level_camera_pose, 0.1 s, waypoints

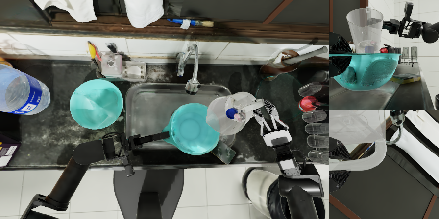R 394 575 127, -46 -12 88, 72 -64 28, 17. L 74 747 16, 97 0 23, 0 100 0, 3. Camera 856, 9 98 17, 100 -9 0
R599644282454488588572436528017 L518687254597500523500600500003

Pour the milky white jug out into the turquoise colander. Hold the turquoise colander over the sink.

R598643282454487588572437529000 L518687254597500523500600500000
